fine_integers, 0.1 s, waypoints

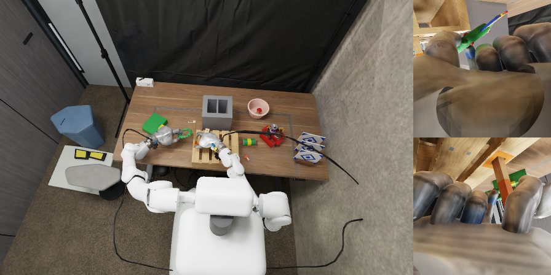R 459 137 135, -2 72 -70, -100 2 5, 42, tips -50 -144 219, -52 -204 221, -19 -163 136, 2 -167 131, 22 -172 125. L 503 250 118, 23 -71 -67, 80 -25 54, 10, tips -37 152 211, -41 189 216, -11 152 137, 10 155 132, 31 158 127. Camera -179 42 1379, 48 2 -88, 6 -100 1
45850,13749,13501,-17199,18007,7797,4169,-5026,-14373,21946,-5207,-20441,22056,-1858,-16312,13644,151,-16725,13104,2200,-17171,12544,50274,24954,11804,19938,11808,-2259,966,-3680,15230,21090,-4115,18852,21614,-1072,15221,13656,969,15512,13167,3061,15819,12666

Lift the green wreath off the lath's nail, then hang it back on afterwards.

45878,13250,14001,-17186,17991,7826,5576,-5147,-14043,21975,-5381,-20773,22083,-1858,-16313,13644,151,-16725,13103,2199,-17171,12543,50085,24743,12204,19621,11886,-2313,0,-3690,15202,21109,-4083,18775,21592,-1072,15221,13656,969,15512,13167,3061,15819,12666
